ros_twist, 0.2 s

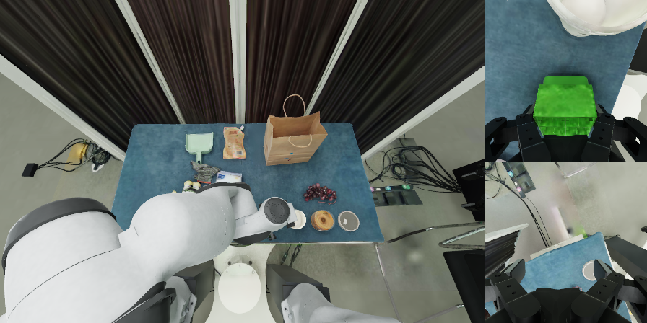R 365 -650 316, 2 1 -100, -94 35 -2, 85. L 281 -97 31, -1 0 -100, -96 -29 1, 58. Camera 200 -18 870, 39 3 -92, 4 -100 -1

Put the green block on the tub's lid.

right_twist: {linear: {x: 0.000, y: 0.000, z: 0.000}, angular: {x: 0.00, y: 0.00, z: 0.00}}
right_gripper: {position: 0.085}
left_twist: {linear: {x: -0.048, y: -0.054, z: 0.095}, angular: {x: 0.00, y: 0.00, z: 0.00}}
left_gripper: {position: 0.018}
